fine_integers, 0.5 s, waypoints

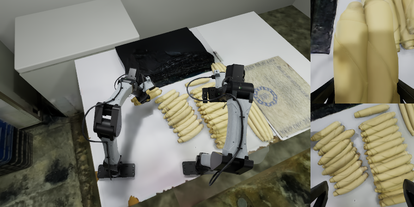R 280 -267 311, 47 2 -88, 4 -100 0, 98. L 417 63 104, 22 -43 -87, -87 -48 2, 65. Camera -129 26 985, 49 -2 -87, -4 -100 0
27991,-26725,31114,-30345,-543,-7574,9820,41710,6274,10406,24184,-14180,6196,6528

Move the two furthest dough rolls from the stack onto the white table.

27983,-26718,31110,-30344,-546,-7569,9820,39611,14090,11578,23490,-14915,6233,6342
